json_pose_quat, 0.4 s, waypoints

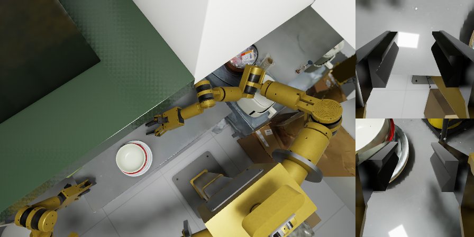R 454 126 177, 30 68 -67, 86 -49 -11, 35. L 396 528 135, 4 -23 -97, 17 -96 23, 35. Camera 213 122 1244, 18 -14 -97, -59 -81 0
{"right": {"position": [0.454, 0.126, 0.177], "rotation": [0.247, -0.801, -0.439, -0.323], "gripper": 0.035}, "left": {"position": [0.396, 0.528, 0.135], "rotation": [0.116, 0.989, 0.086, 0.009], "gripper": 0.035}}

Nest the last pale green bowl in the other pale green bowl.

{"done": true}
